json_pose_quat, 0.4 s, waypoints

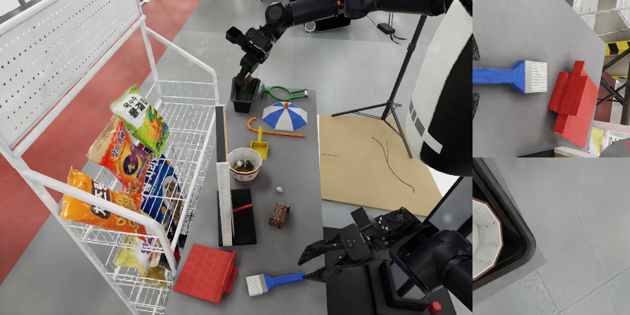R 548 -533 89, 24 -41 -88, -50 -83 25, 70. L 311 254 46, 78 25 -58, 30 -95 0, 35. Camera 433 588 763, 9 -69 -71, -99 -13 -1
{"right": {"position": [0.548, -0.533, 0.089], "rotation": [0.175, 0.940, -0.236, 0.173], "gripper": 0.070}, "left": {"position": [0.311, 0.254, 0.046], "rotation": [0.071, -0.878, -0.136, -0.453], "gripper": 0.035}}

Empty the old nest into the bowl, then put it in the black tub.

{"right": {"position": [0.545, -0.534, 0.055], "rotation": [0.176, 0.938, -0.243, 0.171], "gripper": 0.029}, "left": {"position": [0.311, 0.255, 0.046], "rotation": [0.072, -0.880, -0.130, -0.452], "gripper": 0.034}}
